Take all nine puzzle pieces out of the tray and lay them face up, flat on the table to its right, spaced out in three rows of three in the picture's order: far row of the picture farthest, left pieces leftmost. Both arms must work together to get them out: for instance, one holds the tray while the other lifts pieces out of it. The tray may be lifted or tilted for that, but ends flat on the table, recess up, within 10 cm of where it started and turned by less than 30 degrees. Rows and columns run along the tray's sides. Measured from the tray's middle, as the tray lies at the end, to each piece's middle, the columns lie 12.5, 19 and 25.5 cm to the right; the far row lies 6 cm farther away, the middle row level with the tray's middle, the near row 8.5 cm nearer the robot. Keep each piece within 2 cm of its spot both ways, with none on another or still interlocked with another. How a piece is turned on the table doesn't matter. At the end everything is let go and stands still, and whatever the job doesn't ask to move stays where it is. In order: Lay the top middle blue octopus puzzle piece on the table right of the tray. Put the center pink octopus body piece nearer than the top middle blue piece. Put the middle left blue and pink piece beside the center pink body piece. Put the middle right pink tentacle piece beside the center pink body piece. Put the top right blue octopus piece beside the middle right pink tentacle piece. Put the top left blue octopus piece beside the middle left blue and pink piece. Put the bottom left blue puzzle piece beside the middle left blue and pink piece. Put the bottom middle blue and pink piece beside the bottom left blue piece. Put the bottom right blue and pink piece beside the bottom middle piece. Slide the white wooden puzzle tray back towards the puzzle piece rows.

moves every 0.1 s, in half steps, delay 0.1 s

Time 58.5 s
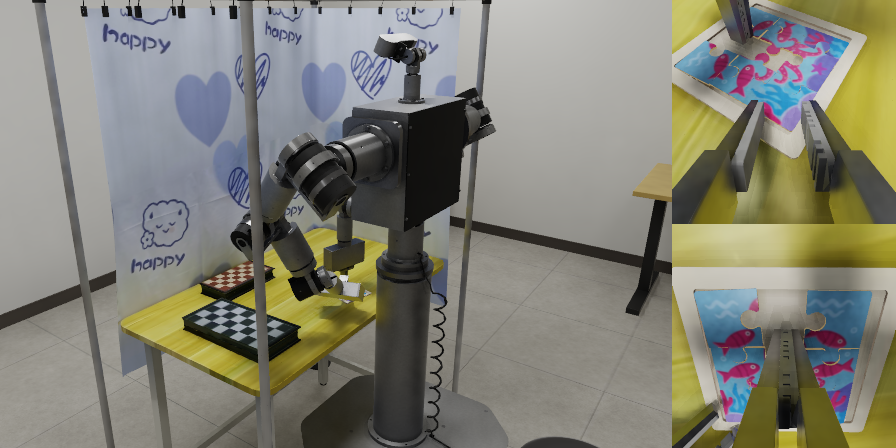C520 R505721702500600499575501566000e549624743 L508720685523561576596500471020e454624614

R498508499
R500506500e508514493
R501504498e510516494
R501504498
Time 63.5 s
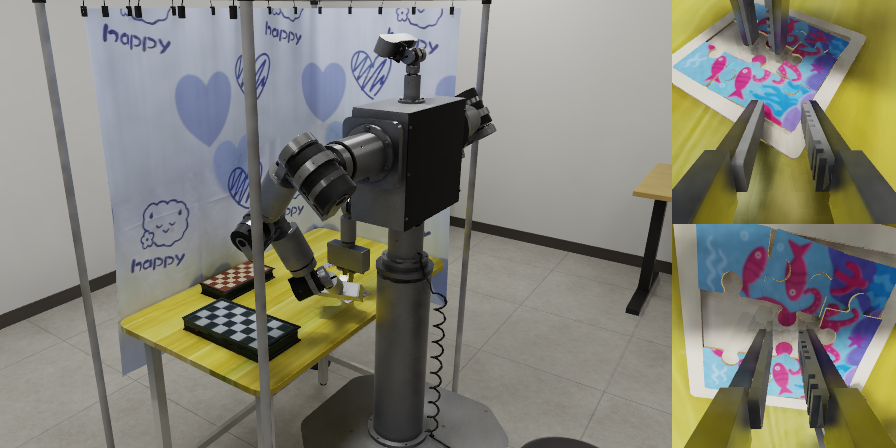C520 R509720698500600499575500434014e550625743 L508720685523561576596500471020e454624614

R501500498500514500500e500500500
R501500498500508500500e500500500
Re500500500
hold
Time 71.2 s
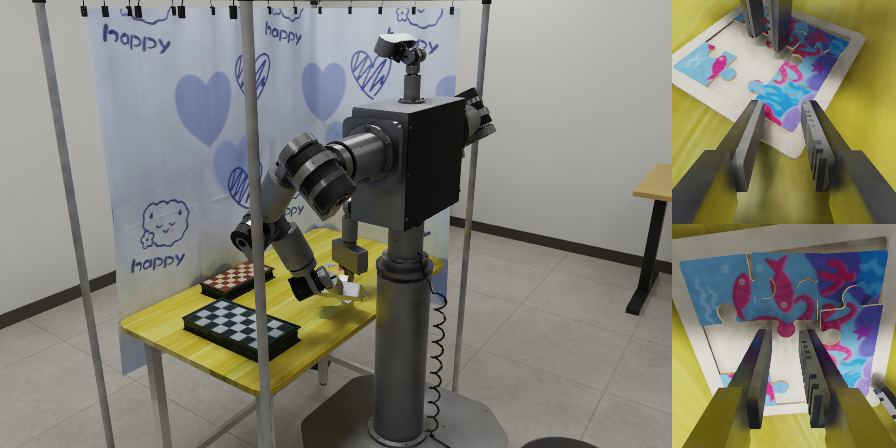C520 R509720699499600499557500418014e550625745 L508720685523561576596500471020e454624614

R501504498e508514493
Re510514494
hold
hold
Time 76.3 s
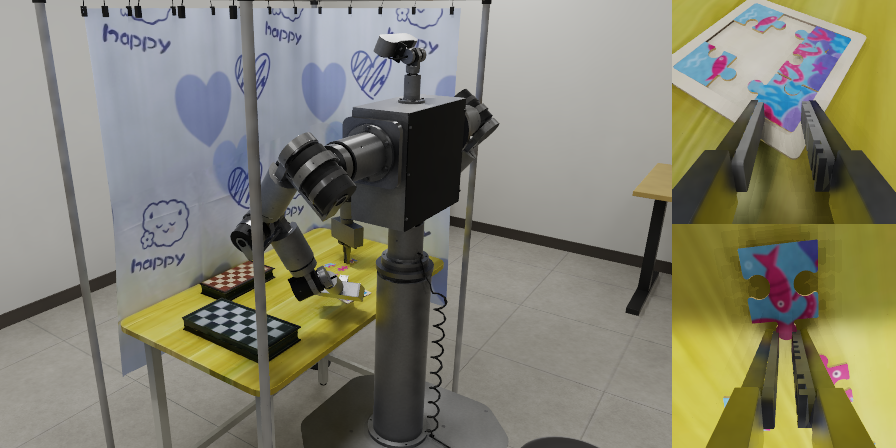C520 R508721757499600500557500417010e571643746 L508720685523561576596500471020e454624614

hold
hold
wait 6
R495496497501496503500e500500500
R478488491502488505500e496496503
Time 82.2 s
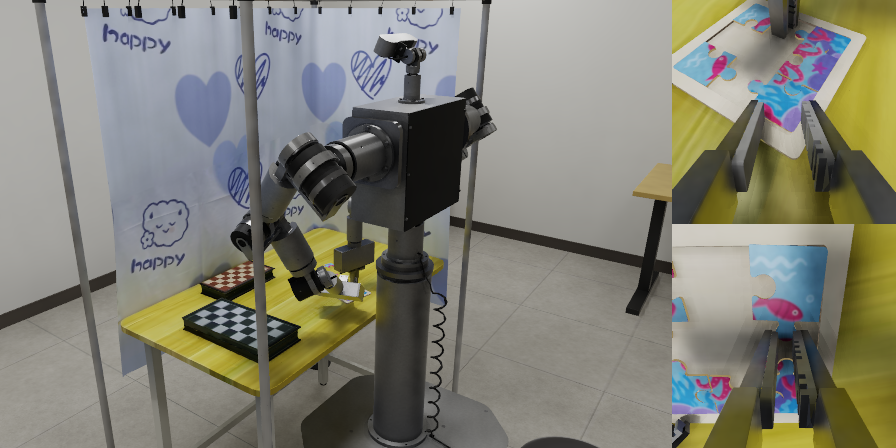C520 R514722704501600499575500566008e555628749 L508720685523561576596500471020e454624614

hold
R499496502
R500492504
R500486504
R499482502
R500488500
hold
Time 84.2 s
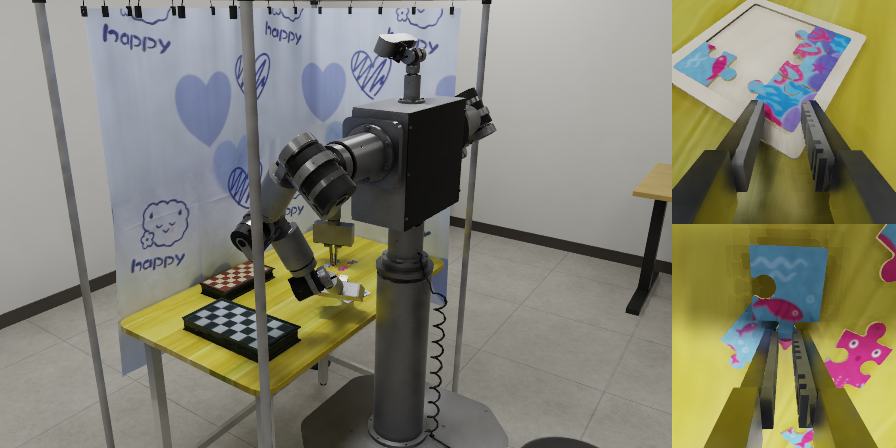C520 R496721759500600500593500463008e557626757 L508720685523561576596500471020e454624614

R511506540498524499500e502500505
R502500513500510500500e502500501
hold
hold
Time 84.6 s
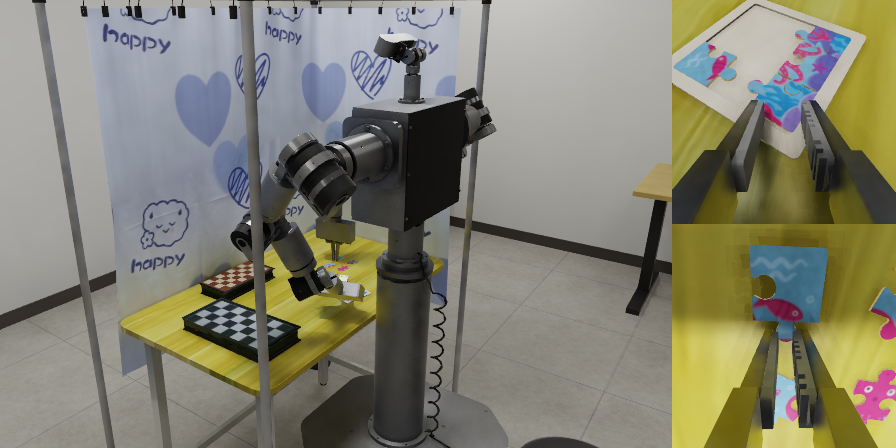C520 R497721764500600499588500452008e557626758 L508720685523561576596500471020e454624614

hold
hold
R500500500500500500507
R500500500500500500507
hold
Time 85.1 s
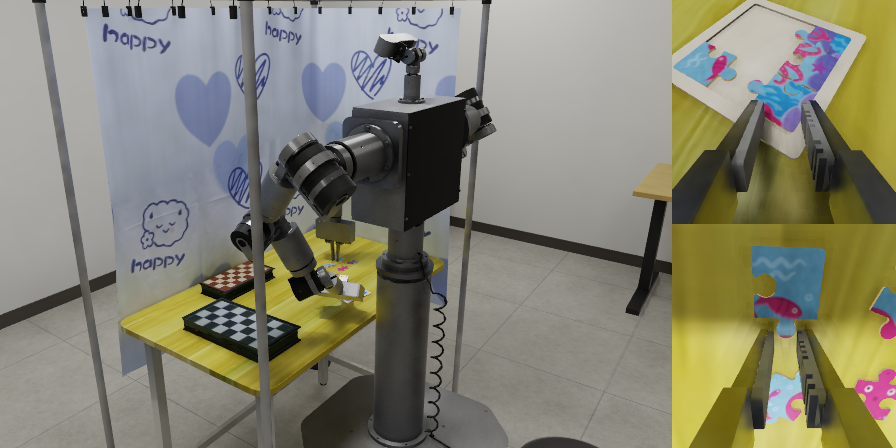C520 R497721764500600499588500452013e557626758 L508720685523561576596500471020e454624614

hold
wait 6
R493498483500490500500e496500495
R478496430501464503500e486498479
R467494363501434503500e477498461
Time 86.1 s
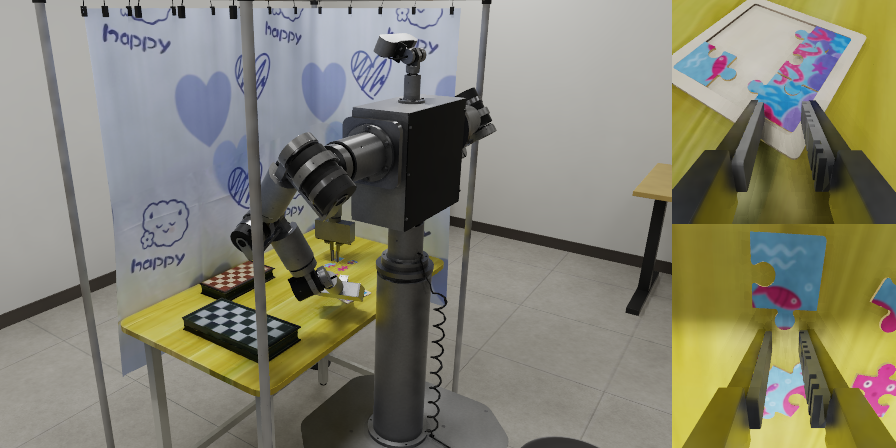C520 R496721760500600499591500458014e556626756 L508720685523561576596500471020e454624614

R476494316501410503500e469496443
R497494289501398503500e470494437
R528496291501398498500e470492432
R550500317501408498500e475492435
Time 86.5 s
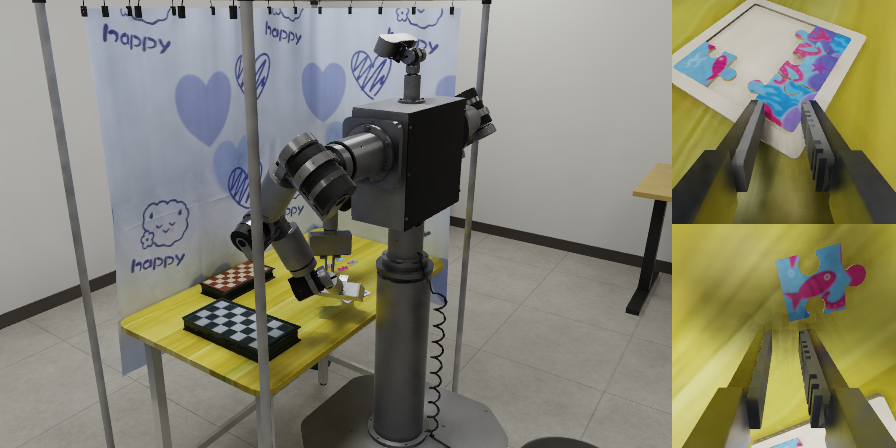C520 R493719720498600499596502526014e551624745 L508720685523561576596500471020e454624614

R554502361501426498500e485494451
R540502419501454498500e490496468
R516500470501484498500e498498487
R504500497
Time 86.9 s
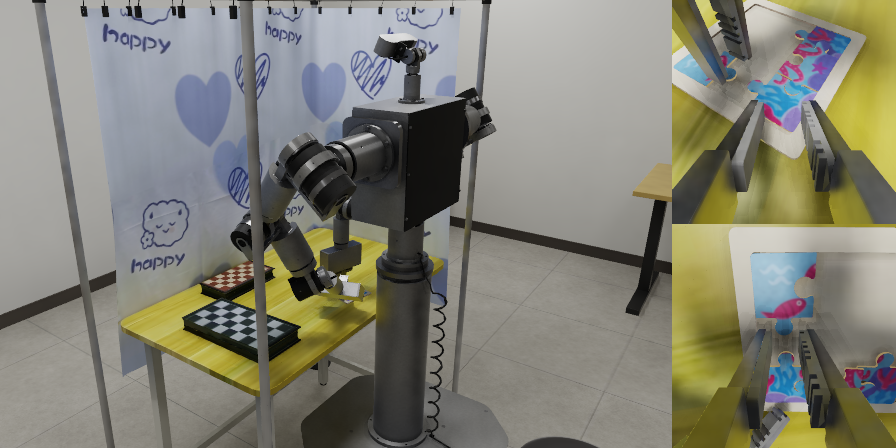C520 R502719694500600499574501567014e547623736 L508720685523561576596500471020e454624614

hold
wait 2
R500502500
R499504497
R499506497
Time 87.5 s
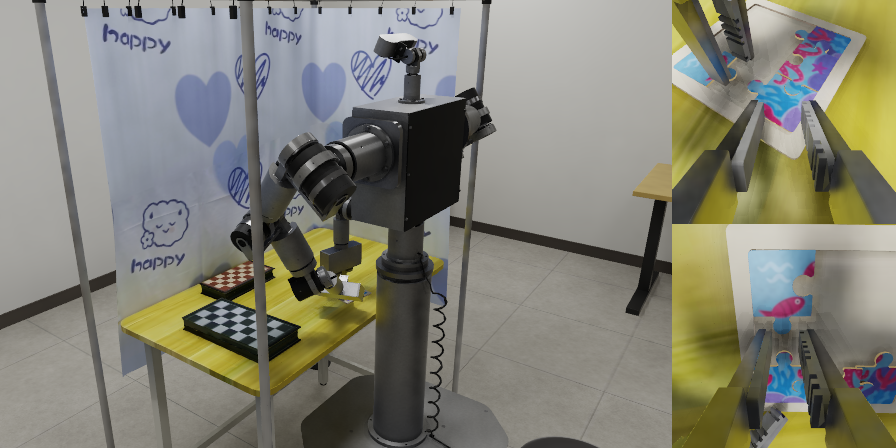C520 R502720694500600500574500567014e547623735 L508720685523561576596500471020e454624614

R501506498
R501504498
R498504499499498502500
hold
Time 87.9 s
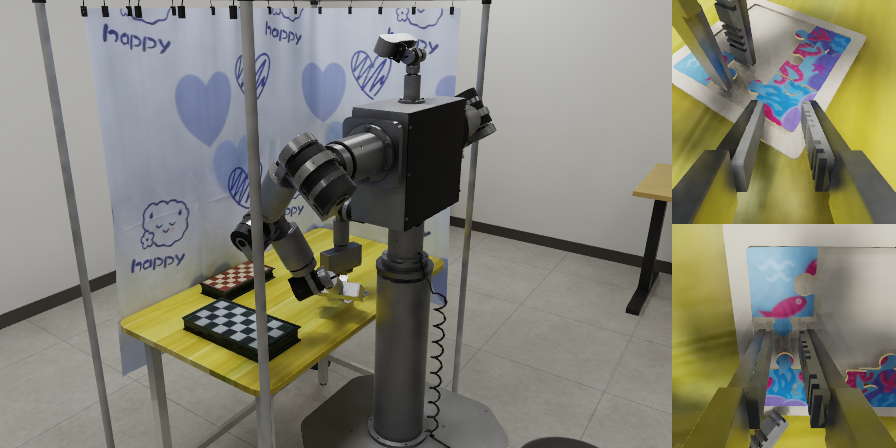C520 R502721694500600499574501567014e547624734 L508720685523561576596500471020e454624614

hold
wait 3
R500500504
R502498510
R501498507
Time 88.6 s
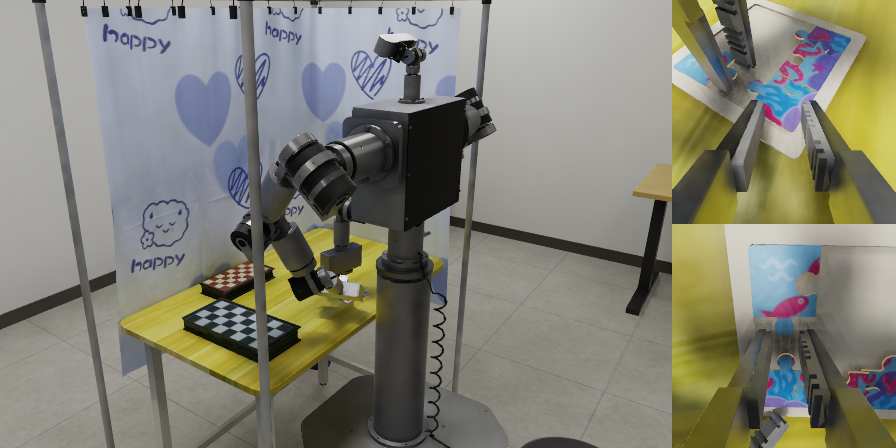C520 R503721694500600499573501568014e547624735 L508720685523561576596500471020e454624614

R500504500
R500506496
R500506496
R499506497
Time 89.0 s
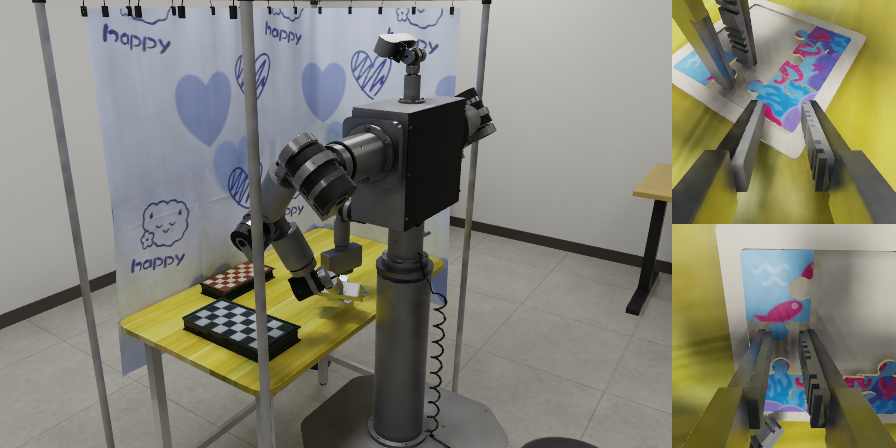C520 R503721695500600499574501568014e548624735 L508720685523561576596500471020e454624614

R499506497
hold
hold
R500502500500500500493
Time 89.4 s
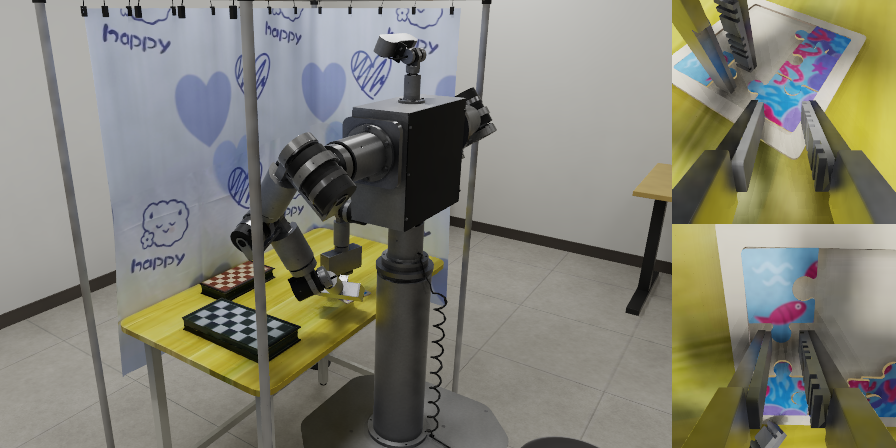C520 R502722695500600500574500568014e548625734 L508720685523561576596500471020e454624614

R500500500500500500493
R500498500e505508494
hold
hold
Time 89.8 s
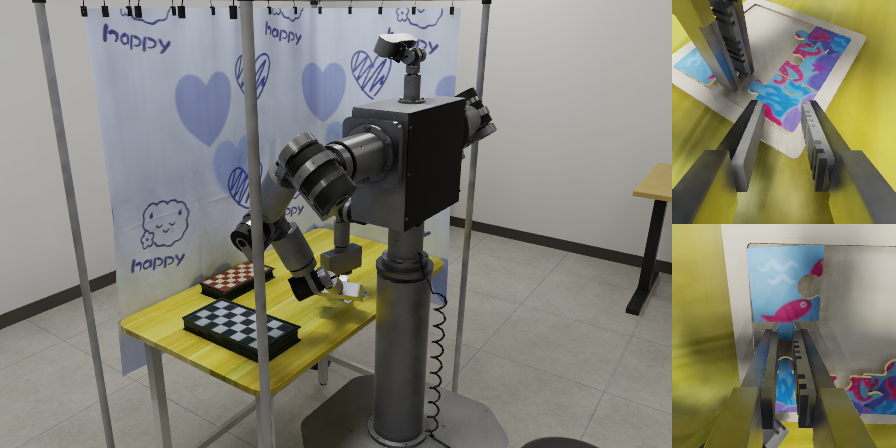C520 R502722694500600500573501568007e548625734 L508720685523561576596500471020e454624614

hold
R499496502
R497492505
R498486504
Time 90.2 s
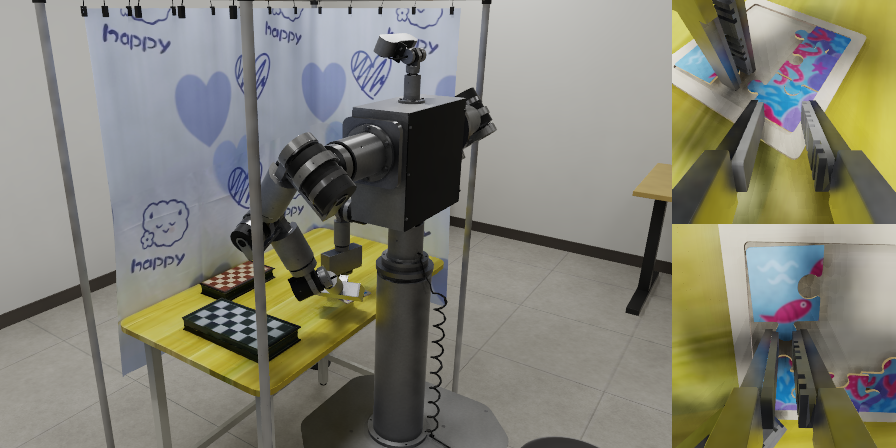C520 R503721694500600499573501568007e548625735 L508720685523561576596500471020e454624614

R499482502
R499490502
hold
hold
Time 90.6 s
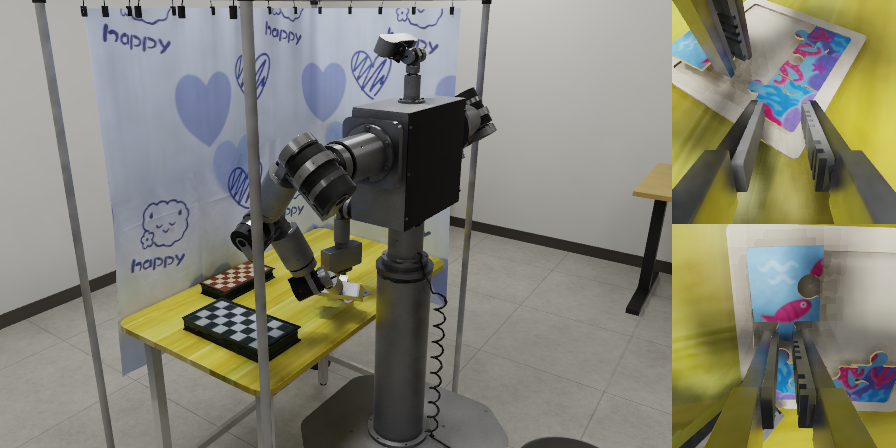C520 R503719695500600499573501569007e548625736 L508720685523561576596500471020e454624614

hold
R481498519499506502500e502500505
R441498571496520507500e508504520
R415502634496536512500e514508534
R424508672499544511500e518510539
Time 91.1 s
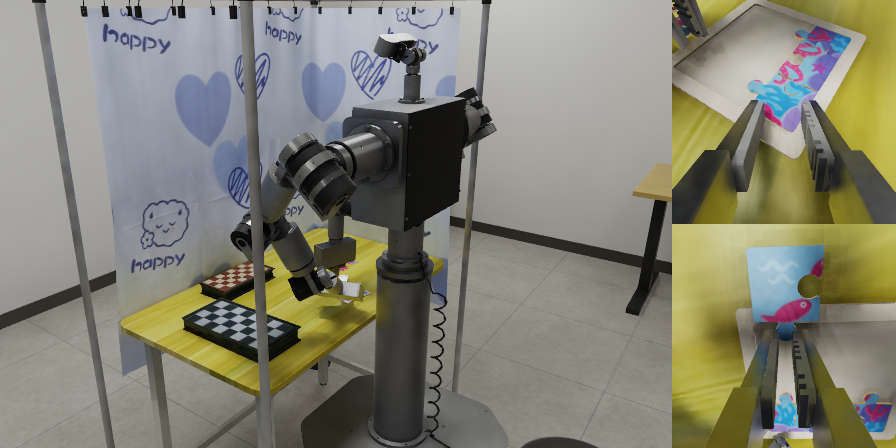C520 R494718706496600498580504560007e549625739 L508720685523561576596500471020e454624614

R455512668501540507500e516508533
R484512613501526503500e513506523
R497506546502510501500e505502507
R499500506
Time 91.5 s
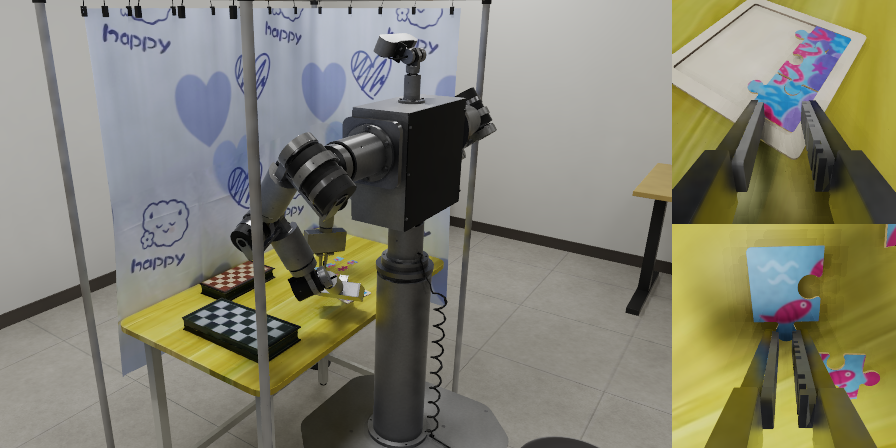C520 R485721736492600501592508539007e552626745 L508720685523561576596500471020e454624614

hold
hold
hold
R500500500500500500508
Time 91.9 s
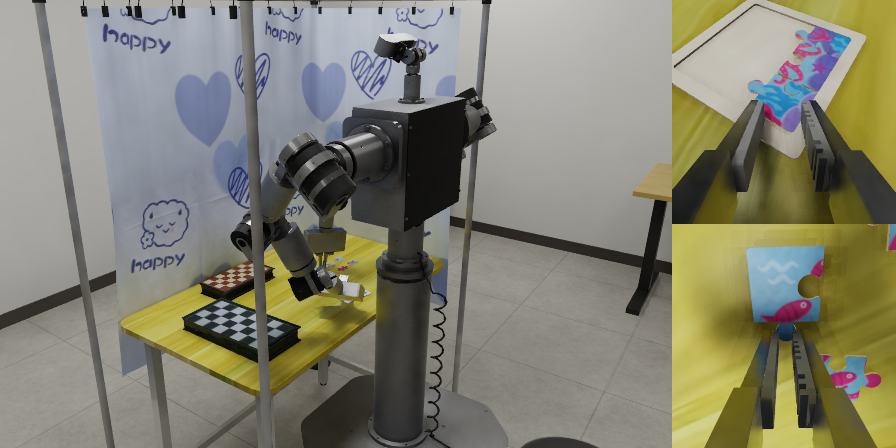C520 R485721736491600501592508539007e552626745 L508720685523561576596500471020e454624614

R500500500500500500508
hold
hold
hold
